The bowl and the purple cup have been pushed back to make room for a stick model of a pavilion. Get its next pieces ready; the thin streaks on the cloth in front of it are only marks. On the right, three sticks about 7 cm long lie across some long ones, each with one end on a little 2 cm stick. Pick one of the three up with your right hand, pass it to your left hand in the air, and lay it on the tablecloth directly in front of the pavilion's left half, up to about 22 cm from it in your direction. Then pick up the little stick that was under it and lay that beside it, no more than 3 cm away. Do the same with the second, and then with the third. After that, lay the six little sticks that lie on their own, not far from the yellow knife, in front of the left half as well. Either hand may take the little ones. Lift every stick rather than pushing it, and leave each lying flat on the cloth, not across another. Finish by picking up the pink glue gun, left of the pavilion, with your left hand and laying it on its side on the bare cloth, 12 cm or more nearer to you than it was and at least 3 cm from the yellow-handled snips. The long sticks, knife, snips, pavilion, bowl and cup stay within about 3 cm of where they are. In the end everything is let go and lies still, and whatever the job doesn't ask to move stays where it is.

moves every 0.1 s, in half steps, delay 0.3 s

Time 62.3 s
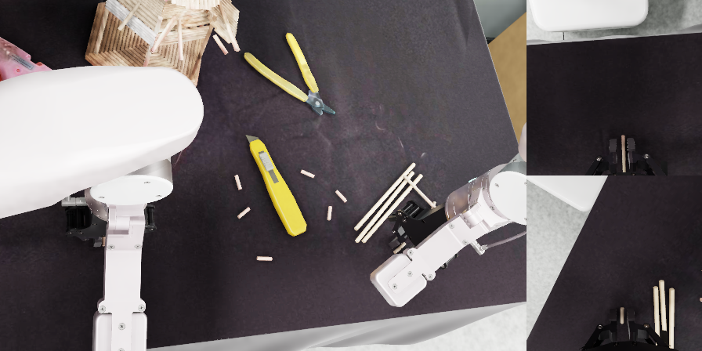C561 R608677310500600499434500575013e662566273 L511673302507600500401507486015e445574261

R500504500 L427448520509496446500
R500506500502500500495 L443464517506494460500
R500506500502500500495 L457478512501494474500
R500506500500500500495 L484488503501498488500
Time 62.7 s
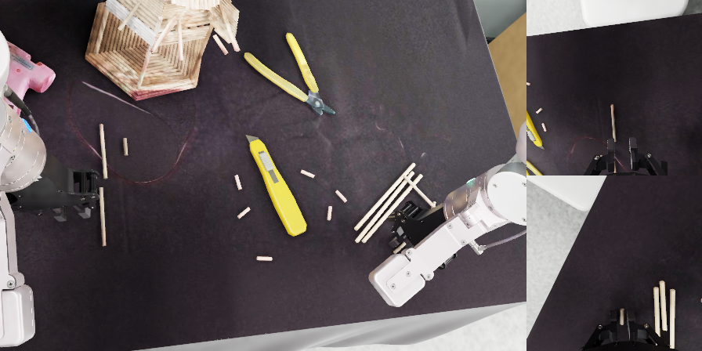C561 R608677310500600499434501575013e662567273 L501661305543590506410543489018e431571244

R500504498500500500495 L490498501
hold
hold
hold
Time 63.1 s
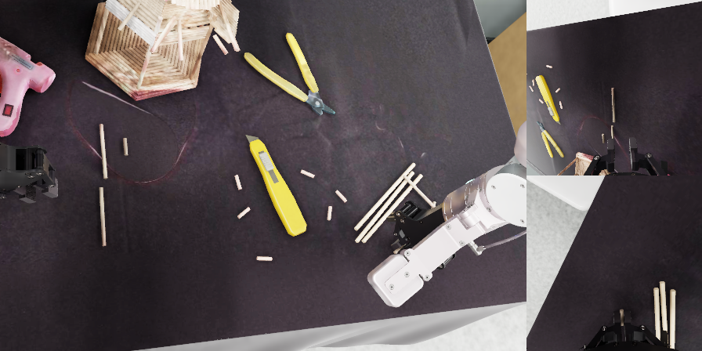C561 R608678310500600500434500575003e662567273 L494657307557582508419557488018e427571236

hold
R498492500500500500507
R496484500
R468468500502490502500
R442456503502482502500
R402456504502468504500
R376460505504462504500
R362470500502458504500
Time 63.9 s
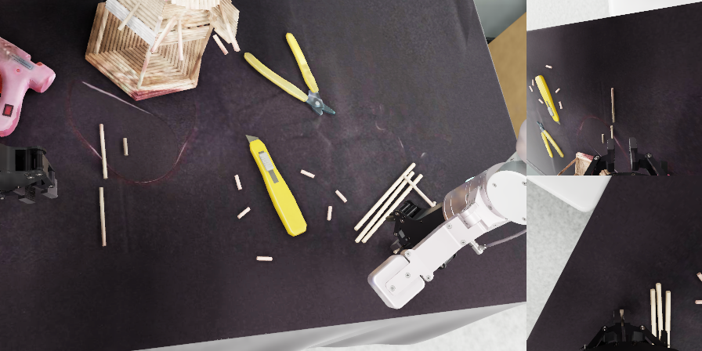C561 R605675309500600499432501573003e660566274 L494657307556582509419557488018e427572235

R362476500502456504500
R362486504502456504500
R362492504502456504500
R360500502502458504500
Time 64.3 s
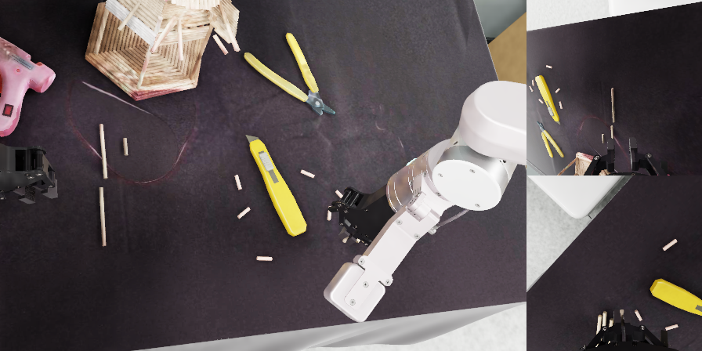C561 R581668309498600500415499553003e648565285 L494657307556582509419557488018e427572235

R362504500502458504500
R362510500502458504500
R364516502502458502500
R374526501502462502500
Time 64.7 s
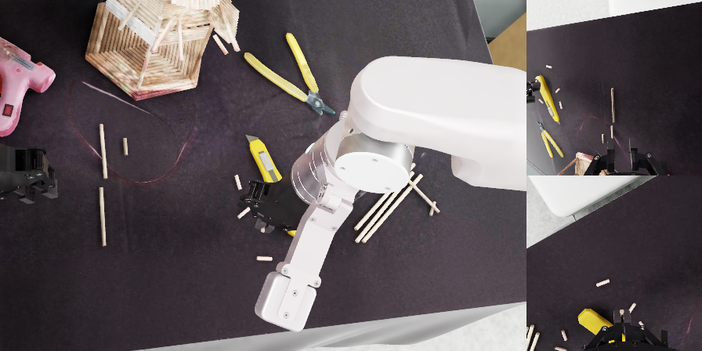C561 R553667309496600500403496524003e626567296 L494657307556582509419557488018e427572235

R382530501502464504500
R418532501502476502500
R450532501502486502500
R480526501
